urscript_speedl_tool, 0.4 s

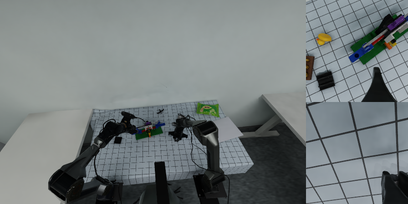R 161 940 421, -5 99 -13, 98 3 -21, 12. L -160 713 410, 23 84 49, 91 -1 -41, 39. Camera 984, -2 75 66, 100 3 0

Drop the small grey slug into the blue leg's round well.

speedl(in_tool([-0.091, -0.081, 0.012, 0.08, 0.13, -0.41]), a=5) # right
rq_move(255) # right
speedl(in_tool([0.000, 0.000, 0.000, 0.00, 0.00, 0.00]), a=5) # left
rq_move(155) # left
